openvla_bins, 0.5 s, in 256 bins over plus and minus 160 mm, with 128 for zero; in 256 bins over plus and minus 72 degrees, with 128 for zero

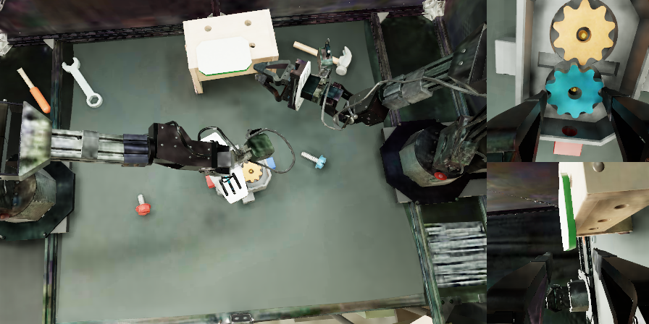R 34 -199 750, -87 -43 23, 10 30 95, 36. L -33 34 800, 14 19 97, 44 87 -23, 51. Camera 810, -1 -26 -97

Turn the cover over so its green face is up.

111 120 133 128 128 128 151 128 128 128 128 128 128 255
